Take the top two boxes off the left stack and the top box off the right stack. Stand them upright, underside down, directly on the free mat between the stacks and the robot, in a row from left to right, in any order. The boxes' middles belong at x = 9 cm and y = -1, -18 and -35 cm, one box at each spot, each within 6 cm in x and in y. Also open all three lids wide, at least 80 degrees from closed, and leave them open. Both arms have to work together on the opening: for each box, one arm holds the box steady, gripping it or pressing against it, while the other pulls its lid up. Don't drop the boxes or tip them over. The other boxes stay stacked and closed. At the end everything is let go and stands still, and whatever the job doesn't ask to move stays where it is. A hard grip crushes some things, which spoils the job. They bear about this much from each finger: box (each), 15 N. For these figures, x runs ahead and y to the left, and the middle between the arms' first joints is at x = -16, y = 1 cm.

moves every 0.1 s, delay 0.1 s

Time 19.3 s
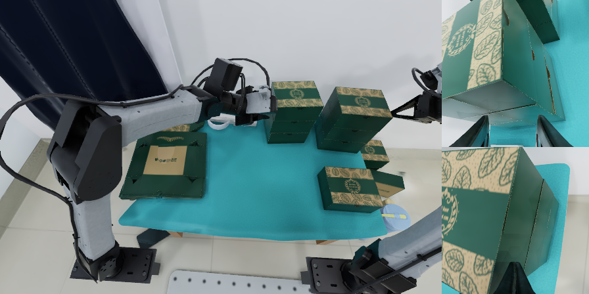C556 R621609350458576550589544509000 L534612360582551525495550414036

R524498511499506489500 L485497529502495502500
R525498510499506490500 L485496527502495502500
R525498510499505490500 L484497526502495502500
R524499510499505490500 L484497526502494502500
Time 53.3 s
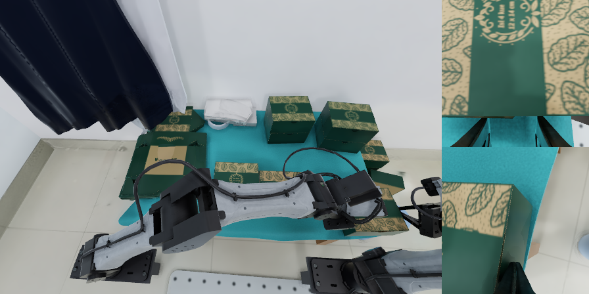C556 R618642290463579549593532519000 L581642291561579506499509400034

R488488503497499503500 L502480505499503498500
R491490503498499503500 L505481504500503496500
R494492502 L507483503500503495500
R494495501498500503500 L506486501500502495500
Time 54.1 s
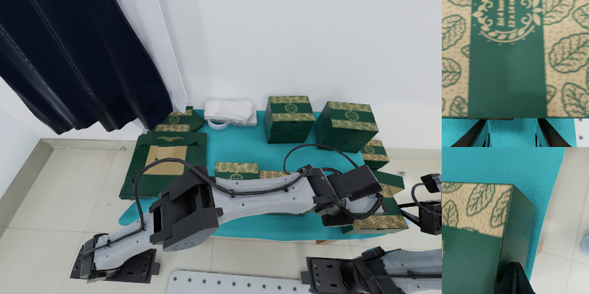C556 R616639291462579548592533518000 L579641292559581505498508400034

R494499500 L506487499500502496500
R494500499 L506488498500502496500
R494501499 L505489498500501496500
R494501499 L505489498500501497500
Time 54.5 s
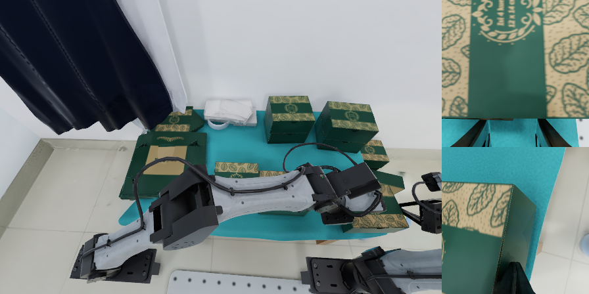C556 R616638291462580547593533518000 L579641293559581505497508400034

R494501499 L505489498500501497500
R494501499 L505489498500501497500
R494501499 L505489498500501497500
R494501499 L505489498500501497500
R494501499 L505489498500501497500
R494501499 L505490498500500497500
R494501499 L505490498500500497500
R494501499 L504490498500500497500
R494501499 L504490499500500497500
R494501499 L504491499
R494502499 L504490499
R494502499 L504490499
R494501499 L504490498
R494501499 L504490498
R494502499 L504491499
R490500509 L500488510500501497500
R487498519499501502500 L497487521500502497500
R483497528500502502500 L494486529500503497500
R482498530500504504500 L492485532500504497500
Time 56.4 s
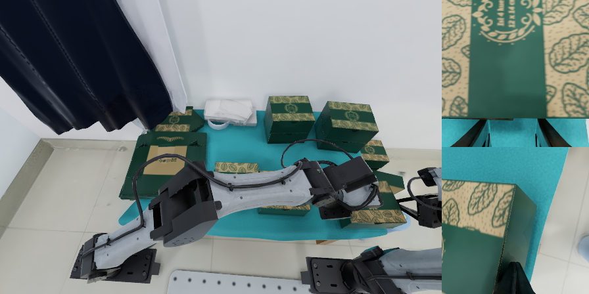C556 R616638295464581546593531519000 L579640297560580504496508400034

R484500521500505506500 L495486522500504497500
R485504518500505507500 L495489518500504498500
R486507516500505506500 L496491516500503498500
R486507516500504505500 L496493516500503498500
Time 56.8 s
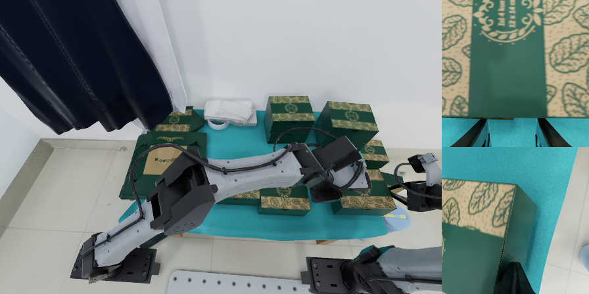C556 R614637302465581547594531517000 L577639305561579502494507400035

R486509512500503506500 L497500512
R487511508501502505500 L498504507
R489511505501501505500 L499505503
R489511502501500505500 L499509500
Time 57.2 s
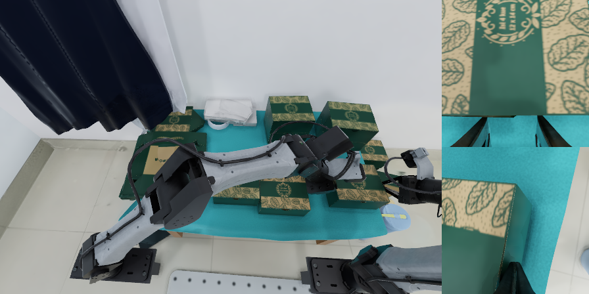C556 R612638307466581547594531514000 L576638311562578501492508401035

R489511501501499505500 L499513498
R488512500501499505500 L498517497
R487512499500498506500 L497520497
R485512499500498507500 L495523496498500504500
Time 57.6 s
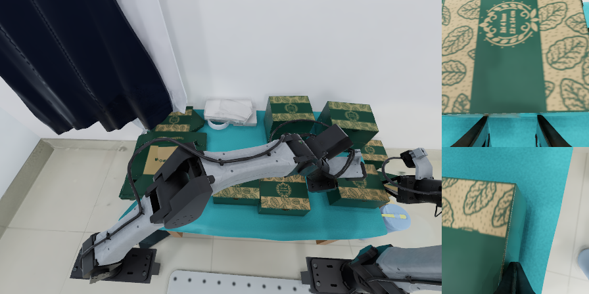C556 R613640308469582548595529512000 L577637312564577501492509401035

R485512499501498507500 L494524496498500504500
R485511499501498507500 L494524496499499504500
R485509499501498507500 L494523496498499504500
R484508500501497507500 L493521497498499505500
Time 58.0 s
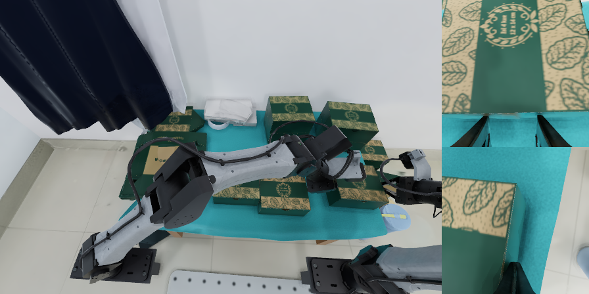C556 R614641308469582548595529511000 L577638311565576501491509401035

R485507500501498507500 L494520498498499505500
R485507500501498507500 L494520497498499504500
R485507500502498507500 L494519497498499504500
R485507500502497507500 L494519497498499504500
R485507500502497507500 L494520497498499504500
R485507500502497507500 L494519497498499504500
R485507500502497507500 L494520497498499505500
R485507500502497507500 L494519497498499504500
R485507500502497507500 L494519497498499504500
R485507500502497507500 L494519497498499504500
R500500500500500500500 L500500500500500500500
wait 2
R499499502
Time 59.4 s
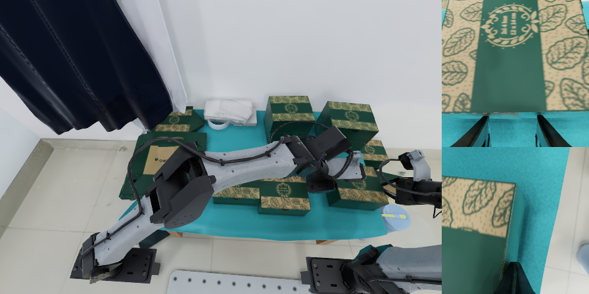C556 R614642307470583547595529510000 L577638311565576501491509401035

R499499502
R499499502
R499499502
R499499502
R499499502
R499499502
R499499502
R499500502 L499504500
R499501502 L499507500
R499502501 L498510500
R498503500 L496514500
R497503499 L494518499
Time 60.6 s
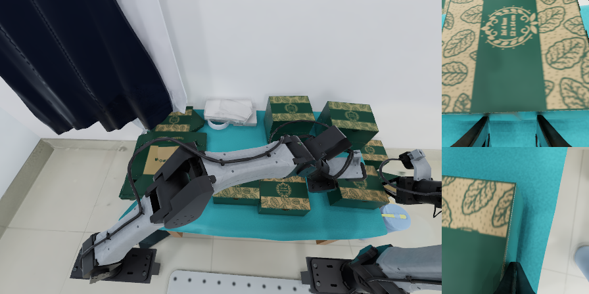C556 R614642308471583548596527511000 L578638312567575501491510401035

R496504498 L492521499499499503500
R496504498 L490520498499500503500
R497504498 L489517498499500503500
R500503498 L486513498499500503500
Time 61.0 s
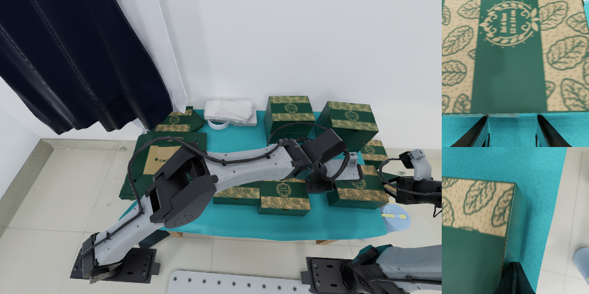C556 R614641308471582548596527511000 L578641312567574502491510401035

R504503497 L484507497499500503500
R508499497 L482498497
R512495498 L480491496
R511473493499502495500 L485473506499498501478
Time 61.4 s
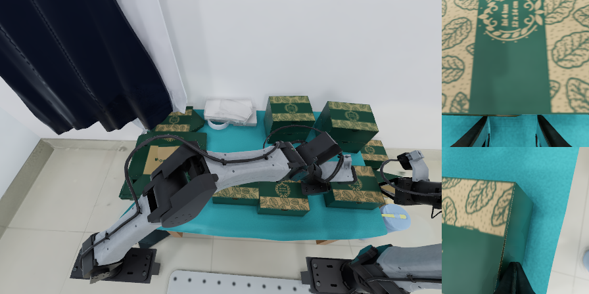C556 R612642308466581548594532512000 L576644312566575502492510401035

R509453489499502491500 L489454515499496500478
R501458484498502484500 L497452523500492496484
R497473482497503478500 L506455526501488491494
R487491474492504479500 L507468522500486492500
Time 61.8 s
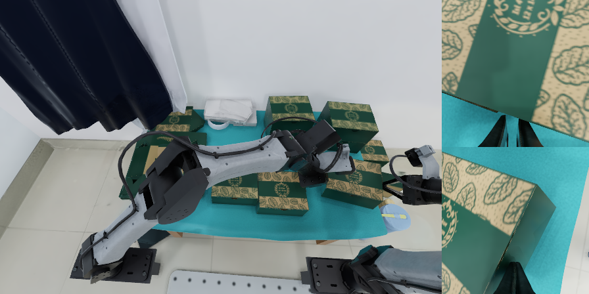C556 R608630304467582547594530513000 L573637318565576505497509400008

R488502476490505486500 L504478512499490495500
R486505477490506487500 L509481508498491494500
R483505477491506486500 L510489504497491495500
R480502476492507484500 L510497504496490496500
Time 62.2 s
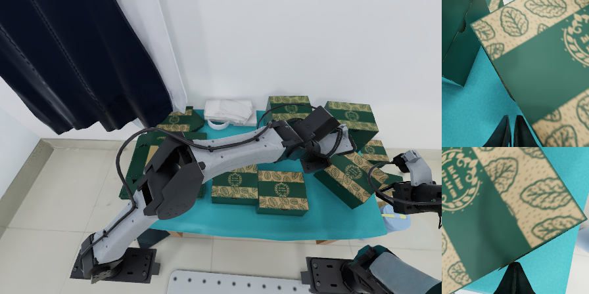C556 R599630297478589540598518513000 L575630328569570517513511401006

R491500483495508485500 L507508500495493498500
R497504488496510488500 L505522501494494501494
R501509489495511490500 L502529503495494504494
R503510490495511490500 L501529506496494504500
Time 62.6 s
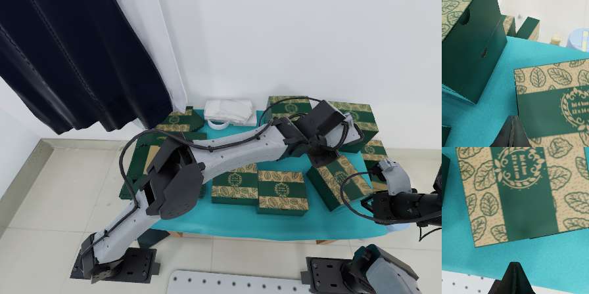C556 R589631292484592537598512515000 L579626330574565521521508402000

R506508492496511490500 L500525507497494504500
R509506494497510490500 L499522507497494503500
R512505496498510490500 L498521507498495504500
R513504497498510490500 L497521506498495504500
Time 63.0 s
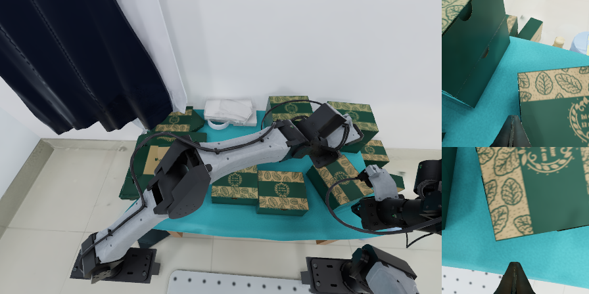C556 R584633289485593534598511514000 L581628332574564522524506403000

R512503498499509490500 L496522506498496505500
R512502499500509490500 L496522505498496505500
R513502499500509490500 L496522506498496505500
R515501501500509490500 L494523505497496505500
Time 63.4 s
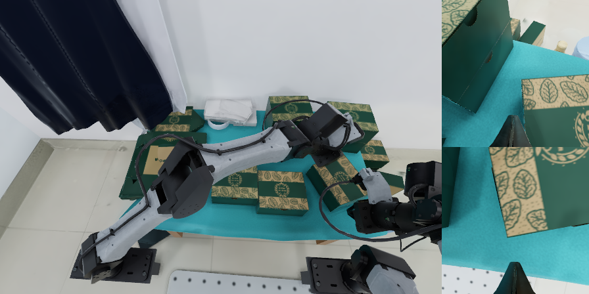C556 R581635288486593533599510513000 L583628333574563524526505404000

R518500502500509490500 L493523503497497506500
R519499503501509490500 L492522503498497506500
R519498503501508490500 L492521503498497506500
R519497504502508490500 L491521502498497506500
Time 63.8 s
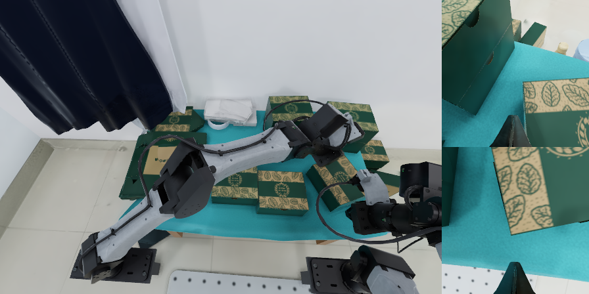C556 R581636287487594532599509512000 L583629334574562524527505404000

R519497504502507491500 L492521502498498506500
R517497504502506492500 L492520502498498506500
R514498502501505493500 L494517501498499505500
R510498501500504495500 L496509502
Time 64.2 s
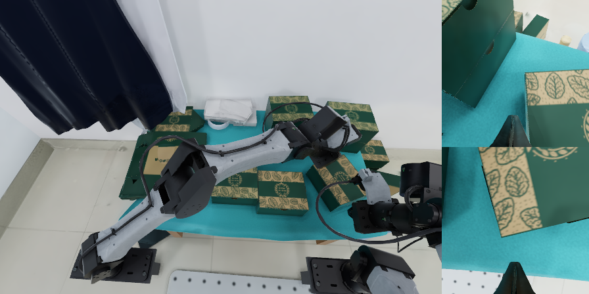C556 R583635288492594533599505509000 L582633334571566524528505404000

R507499501500502497500 L498501502
R504498501 L499498502
R502498501 L499498501
L500498500
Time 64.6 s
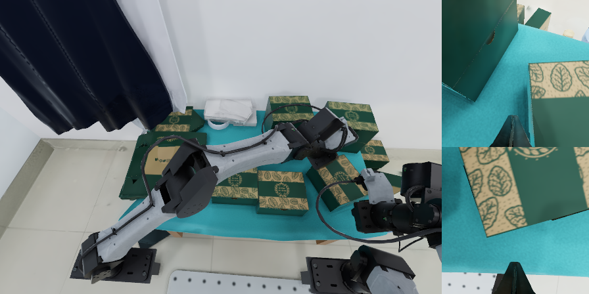C556 R585635288496594533600502506000 L581635334570567524529505404000

R500498501 L500498499
R500498501 L500498499
R499498501 L500497499
R499499501 L500497499
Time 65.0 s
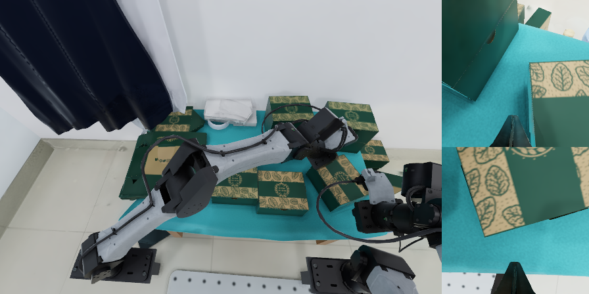C556 R585635287497594533600502505000 L581635334570567524529505404000

L500497499
L500498499
L500498499
R500498501 L500498499
R510499505505496500500 L493499499499503501500
R520499508509492501500 L486500499498506502500
R525499510511487502500 L480500499497509504500
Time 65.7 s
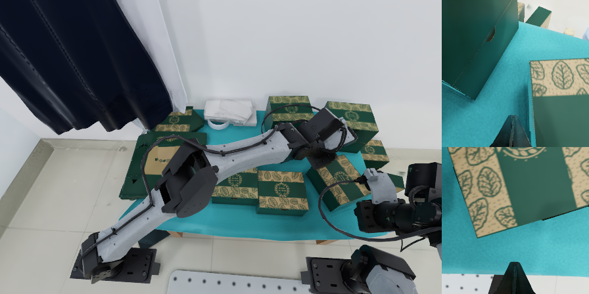C556 R588635288498594535600501504000 L580637334569569524529504404000

R521501511512480503500 L479490498497511502500
R519499513515477503500 L482482495498513500500
R519496516517476502500 L484481492498514500500
R518499519518478501500 L489489488499513499500
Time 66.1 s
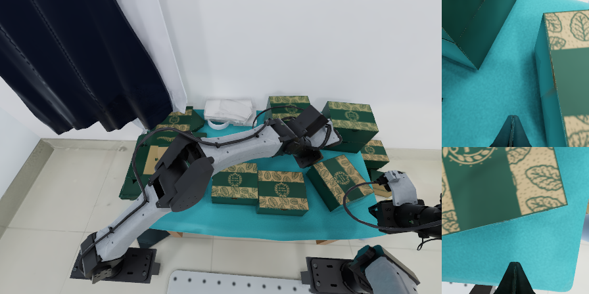C556 R599637290491590542599504512000 L572640336565574516523501403000

R516503521518480500500 L492497486499511499500
R504512520513485501500 L498503484500509498500
R496517520510490500500 L502503485500506498500
R488514516505495502500 L505495484501505497500
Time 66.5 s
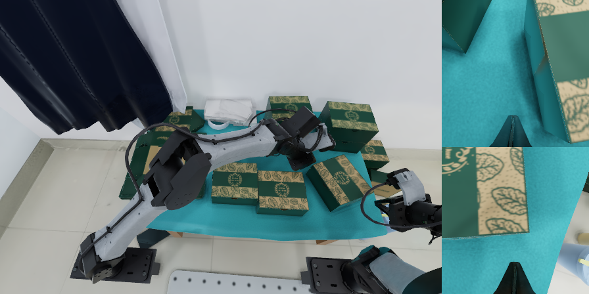C556 R607640296485584552596500528000 L568644333564576510516499401000

R479513509501497507500 L507489483501504497500
R485509507500498508500 L505486480501503497500
R492508507499498507500 L504482476501503497500
R496506508499496506500 L502481475501501498500
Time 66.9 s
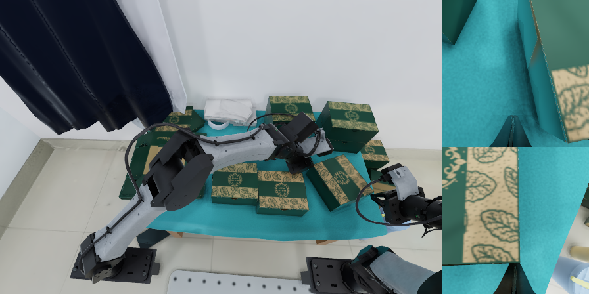C556 R606642300483583553595498533000 L568647331564576508515498401000

R501501511501495504500 L501481477
R505497514502494502500 L501482479501499498500
R505496514503493501500 L501484478501498498500
R504496515503492501500 L502485477
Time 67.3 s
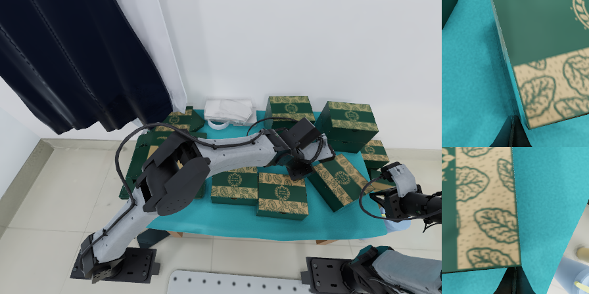C556 R608644302479584550593503535000 L567646326564577509515499401000

R502497515503492501500 L502486475501498499500
R501497515503492502500 L503486475
R499497515503492502500 L503488475500498499500
R499497516503492502500 L504490474
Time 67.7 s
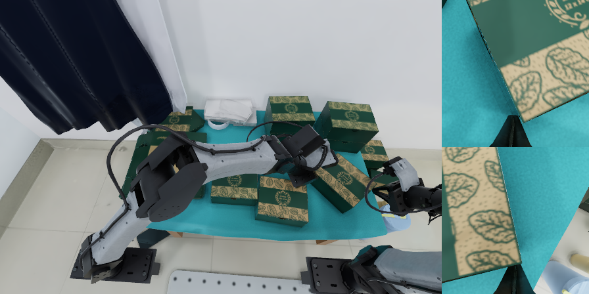C556 R611644306476584549591502541000 L566645321563577511518500402000

R497497515503492502500 L504491474500498500500
R496497515502493503500 L505493473
R495497515502493503500 L505494472500499501500
R495498515502493503500 L505495471499499501500
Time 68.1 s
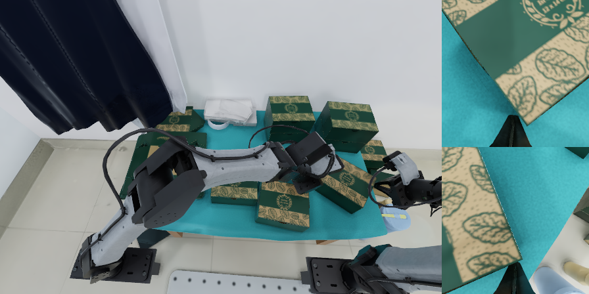C556 R613643310474584548588500547000 L568643316562577513521500402000

R493498514502493503500 L505497471499499501500
R492498513502493503500 L505498472499499501500
R491498511502493503500 L505499473
R490499509501494504500 L504499475498499501500
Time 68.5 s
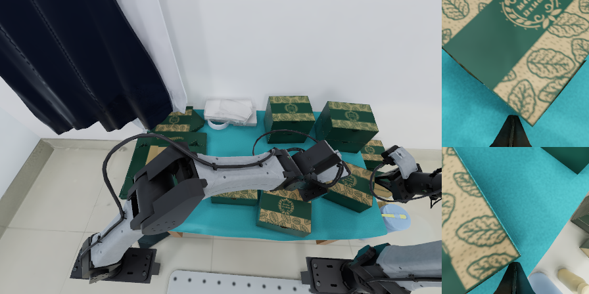C556 R614643314472583547586500552000 L569642311562577515523501403000

R490499507501496504500 L503500479
R490498507501496503500 L504501479
R491498506501496503500 L505501478
R491498507501496503500 L506500476498502502500
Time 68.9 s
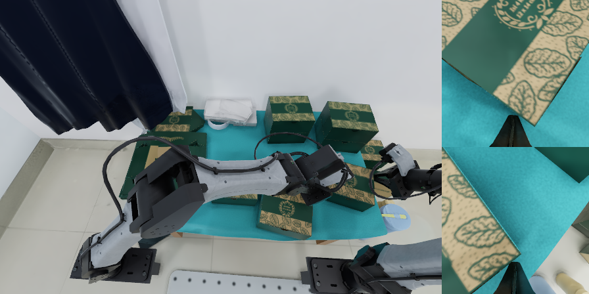C556 R614643316470583546584500555000 L569642309561577517526501403000

R491499507501496504500 L507501474498502502500
R491499506501497504500 L508500478
R491499504501497504500 L507501484
R491499503501498503500 L505503488
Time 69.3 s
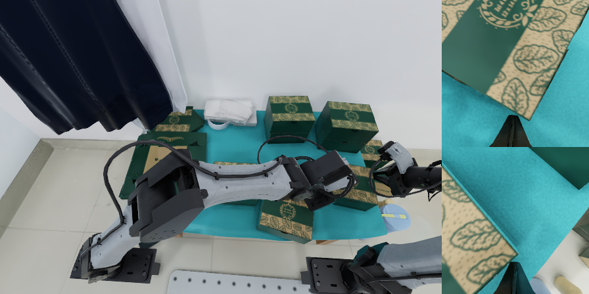C556 R614643318469583545582500557000 L570641305560578516525501403000

R492499502501498503500 L504503490
R492499502501498503500 L504503490
R492499502501498503500 L504503490
R492499502501499503500 L504503490
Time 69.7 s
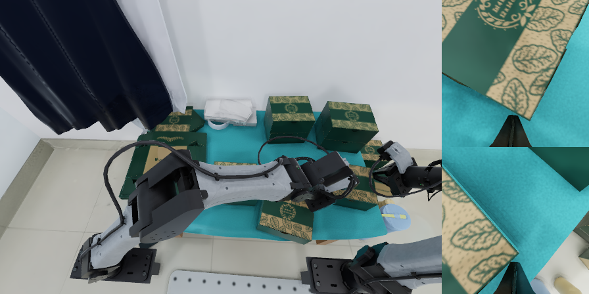C556 R613643318468583545581500558000 L570641304560578516525500403000

R494499501 L503503494
R497500500 L502503499
R498501499 L501503502
L500502502
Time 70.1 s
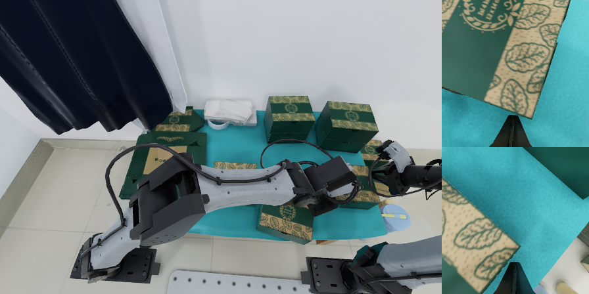C556 R612643319466582546581500559000 L571641301560579515524500403000

L500501502
L500501502
L500501502
R499501499
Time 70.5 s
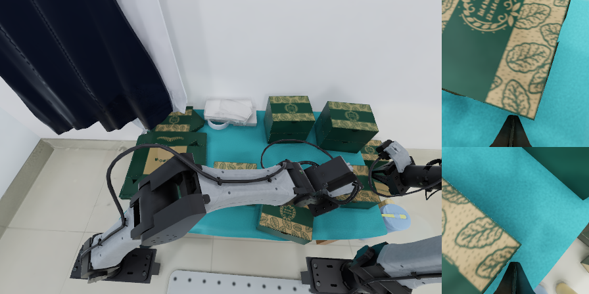C556 R612643319466582546581500559000 L572642301560579515524500403000

hold
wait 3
R502498499 L498495501
R505495500 L498489502
R508486501 L498480503
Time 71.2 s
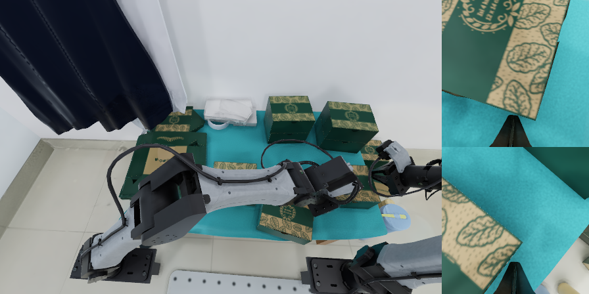C556 R611643318465582546581501559000 L572642301560579515524500403000

R513476504 L499471505
R516465505503500497500 L501462509501500497500
R516459504504499495500 L501456512502500496500
R511459493505500494514 L501458520502500495500
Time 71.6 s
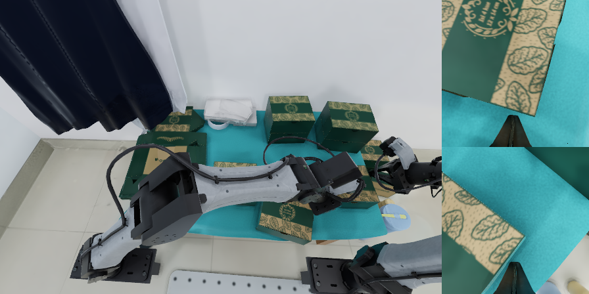C556 R610638317460582541580509559000 L570638301557581513524499403000

R505460482506502493506 L500461527503500495500
R501463477506502492500 L499465530503501495500
R492473476505504492500 L500474531504501495500
R482485474502507494508 L502484531504502495500
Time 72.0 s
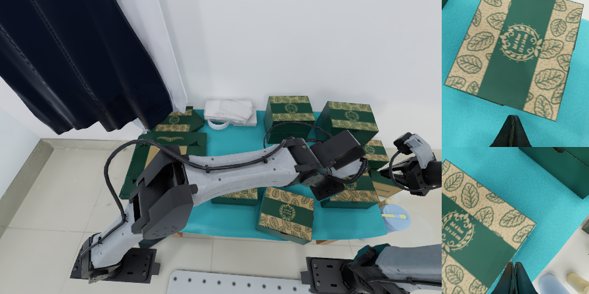C556 R609626312463582544582506557002 L571629309559579515526499403000

R474494472499509496508 L503491529504502495500
R472498472497512497513 L504497530505502496500
R471501472496514497509 L504497531505502495500
R470502472495514497505 L505495531506502495500
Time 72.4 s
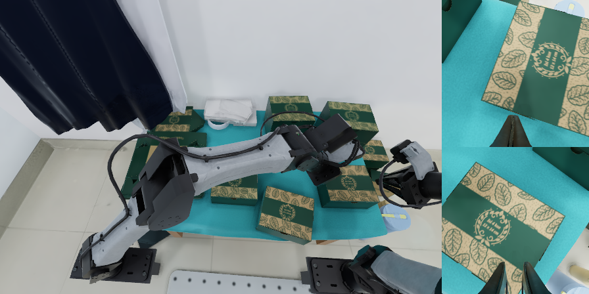C556 R600623304470583548586502551016 L572628318562576517526500403000

R470503473495515498511 L505495531506502495500
R470504474495516498510 L506496531506502495500
R471505474495516499505 L506498530505502495500
R471506476495517499513 L508503527504502496500
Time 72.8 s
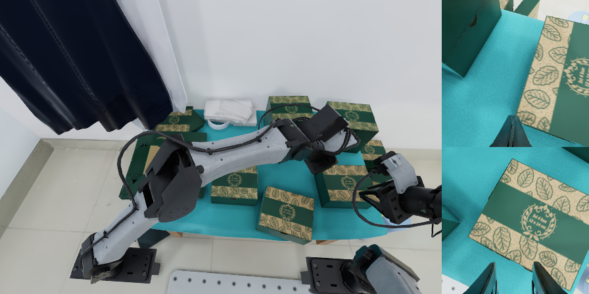C556 R589623297476584549590501543028 L574629326566573519526502404000

R471507478494518499513 L511508523504502497500
R473506479494520500506 L512510520503503497500
R477507480494525500514 L508505513503503498500
R480507483495529499514 L503498508503502499500
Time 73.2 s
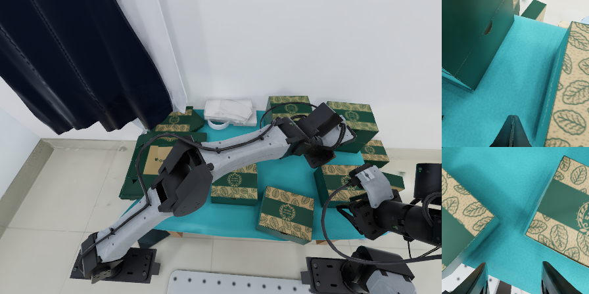C556 R571623288477586546590501543044 L578634333568571520526503403000

R485506488498533499506 L501491506503501498500
R487504492501537498513 L501489505503501498500
R483503496504538498513 L500491505502501499500
R478499499508537499506 L500491505502501499500
